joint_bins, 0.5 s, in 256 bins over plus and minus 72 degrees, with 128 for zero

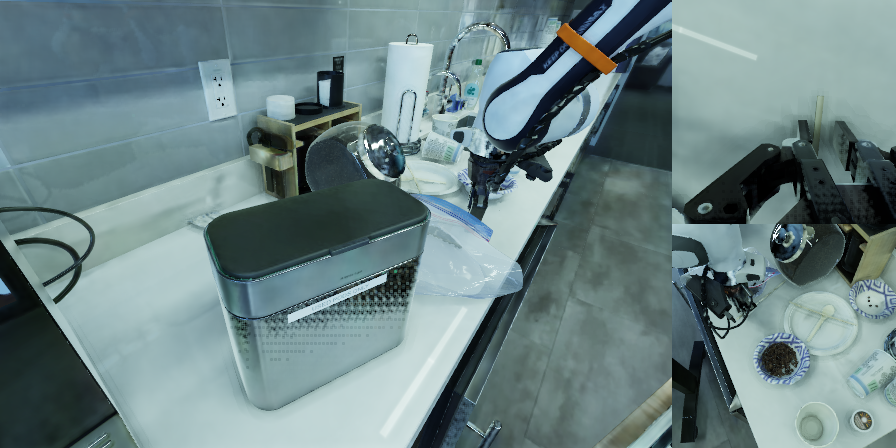R joints 16 9 -13 -141 2 151 -41, 481 19 14, 0 -2 -100, -67 74 -2, 26. Camera 86 570 405, 74 -39 -55, -46 -89 2

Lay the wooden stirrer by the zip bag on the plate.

129 128 128 128 128 128 128 72
